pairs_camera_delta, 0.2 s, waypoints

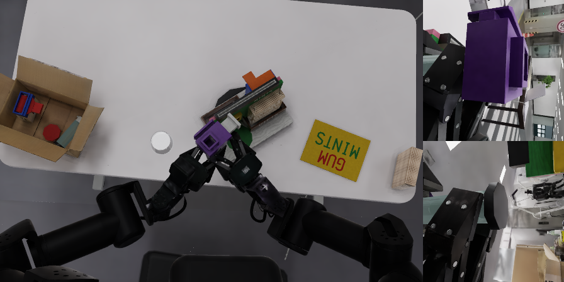R 9 -7 1187, -66 -75 -11, -73 66 -16, 48. L 12 11 1248, 63 -65 42, 76 63 -15, 29. Camera 1420, 0 -23 -97

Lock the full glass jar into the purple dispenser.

R: position x=+0 y=-1 z=-2 rotation rx=+0.3 ry=-0.4 rz=-0.1 grip=-45 | L: position x=-1 y=+0 z=-1 rotation rx=+0.0 ry=-0.5 rz=+0.1 grip=+23
